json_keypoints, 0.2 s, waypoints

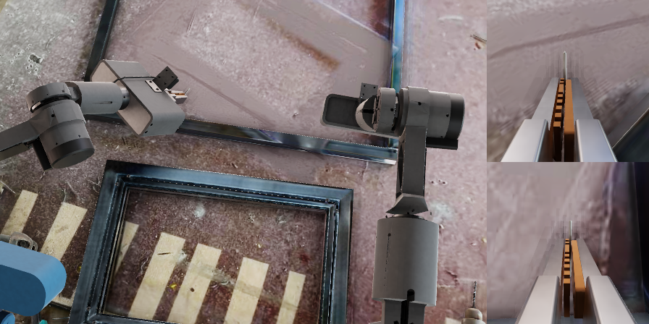R 658 -333 25, 44 3 -90, 8 -100 0, 1. L 611 -21 29, 56 -38 -74, -56 -83 0, 1. Camera 120 -267 960, 40 10 -91, 27 -96 1
{"right": {"points": [605.3, -336.8, 132.5, 657.0, -322.2, 24.7, 658.8, -343.6, 24.7]}, "left": {"points": [543.8, 23.9, 117.6, 605.2, -29.9, 29.0, 616.9, -12.5, 29.0]}}

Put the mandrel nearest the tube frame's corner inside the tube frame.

{"right": {"points": [604.9, -338.1, 131.0, 656.0, -314.2, 23.4, 659.4, -351.1, 23.3]}, "left": {"points": [543.9, 23.8, 117.5, 601.1, -35.8, 28.5, 621.6, -5.2, 28.8]}}
